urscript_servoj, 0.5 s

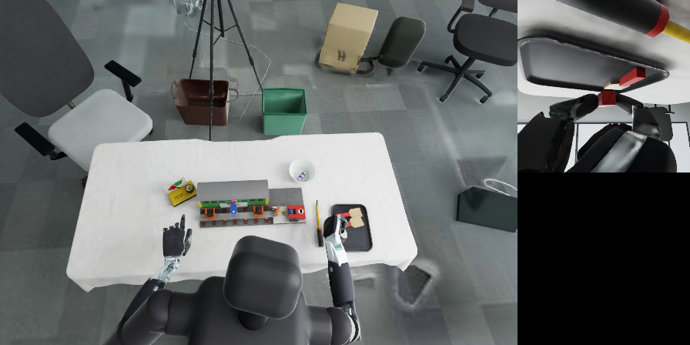R joints -11 -27 2 -109 124 -26 44, 364 -334 54, 42 -67 -61, 85 53 0, 14, tips 17 22 127, 21 68 146, 6 39 86, -11 34 83, -29 33 81. L joints 15 28 -16 -129 -79 33 -3, 296 264 161, 83 13 -55, 52 20 83, 54, tips -35 -2 127, -36 79 145, -11 34 85, 6 36 82, 22 39 80. Camera -10 -12 1197, 46 2 -89, 7 -100 2
servoj([-0.1946, -0.4768, 0.0312, -1.9056, 2.1660, -0.4508, 0.7664]) # right
rq_move(219) # right
set_thumb([0.017, 0.022, 0.127]) # right
set_index([0.021, 0.068, 0.146]) # right
set_middle([0.006, 0.039, 0.086]) # right
set_ring([-0.011, 0.034, 0.083]) # right
set_little([-0.029, 0.033, 0.081]) # right
servoj([0.2646, 0.4953, -0.2769, -2.2598, -1.3831, 0.5730, -0.0450]) # left
rq_move(114) # left
set_thumb([-0.035, -0.002, 0.127]) # left
set_index([-0.036, 0.079, 0.145]) # left
set_middle([-0.011, 0.034, 0.085]) # left
set_ring([0.006, 0.036, 0.082]) # left
set_little([0.022, 0.039, 0.080]) # left

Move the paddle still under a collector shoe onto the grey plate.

servoj([-0.2526, -0.4126, -0.0459, -1.7695, 2.2495, -0.4341, 0.7098]) # right
rq_move(255) # right
rq_move(98) # left
set_thumb([-0.036, -0.002, 0.127]) # left
